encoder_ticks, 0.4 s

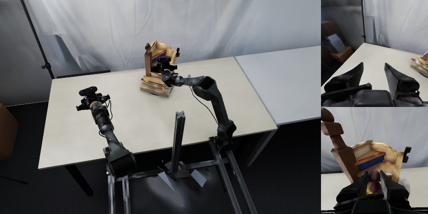R joints 38 121 -84 75 -38 -56, 525 -47 214, 97 -1 -25, -1 -100 -1, 30. L joints 17 41 -34 3 24 -4, 248 376 285, 86 29 -43, 31 -95 -1, 53. Camera -560 166 1146, 62 -12 -78, -18 -98 0
2478,3428,1095,2902,1618,1415,30,2236,2518,1659,2087,2318,2001,53

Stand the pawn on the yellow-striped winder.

2475,3434,1100,2881,1621,1428,17,2236,2518,1659,2087,2318,2001,54
